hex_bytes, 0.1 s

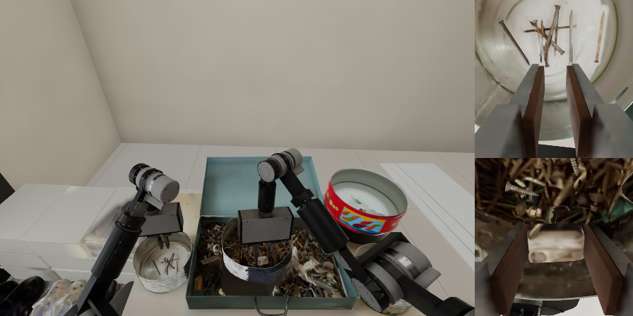R 71 629 368, -1 98 -18, 99 3 13, 30. L -236 649 423, 0 100 0, 99 0 14, 12. Base. Camera 777, 0 59 81, 100 0 0

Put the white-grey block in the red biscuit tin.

82789371781083C88CA53800800800800800800D5D800800800
